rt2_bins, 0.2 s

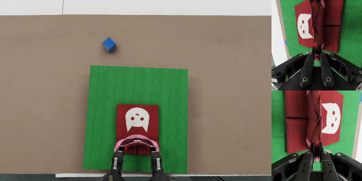R 286 -68 182, 62 10 -78, 78 1 63, 12. L 287 52 180, 62 -12 -77, -78 4 -63, 12. Camera 431 -11 863, 12 1 -99, 0 -100 -1

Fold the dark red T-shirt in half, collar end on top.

0 128 128 128 128 128 128 177 128 128 128 128 128 128 177
